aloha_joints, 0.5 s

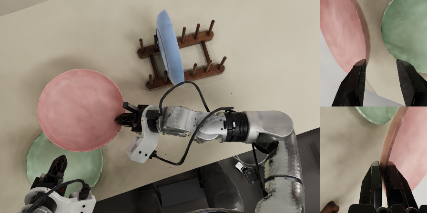R joints -66 -33 60 -15 -22 17 44, 291 86 111, 35 70 -62, 34 52 78, 5. L joints 23 67 52 -39 10 -18 -73, 215 227 158, 64 -17 -75, -60 49 -63, 31. Camera 147 31 836, 20 -6 -98, -27 -96 0
[0.409, 1.169, 0.903, -0.675, 0.183, -0.319, -1.272, 0.37, -1.149, -0.576, 1.045, -0.266, -0.392, 0.288, 0.762, 0.06]

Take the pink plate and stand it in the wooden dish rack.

[0.599, 0.898, 0.935, -0.225, 0.243, -0.921, -1.173, 0.37, -0.928, -0.880, 0.515, -0.451, 0.141, 0.280, 0.819, 0.00]
